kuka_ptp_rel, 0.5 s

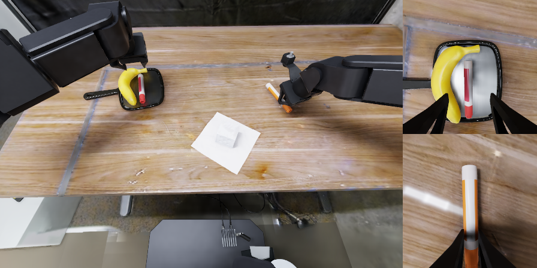R joints -72 46 102 -94 -87 -28 43, 599 -236 19, 33 12 -94, 37 -93 1, 17. L joints 63 -33 -72 85 66 59 -72, 669 231 97, 33 7 -94, 21 -98 0, 52. Torso joints 40. Base. Camera 218 27 463, 50 0 -87, 0 -100 0

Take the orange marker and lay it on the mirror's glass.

R: PTP_REL {A1 -1.00, A2 2.66, A3 -3.86, A4 -5.43, A5 -4.04, A6 -0.86, A7 -0.65}
R: GRIP(0.0)
L: PTP_REL {A1 -3.79, A2 -1.18, A3 7.09, A4 8.69, A5 2.42, A6 -0.04, A7 4.84}
L: GRIP(54.1)
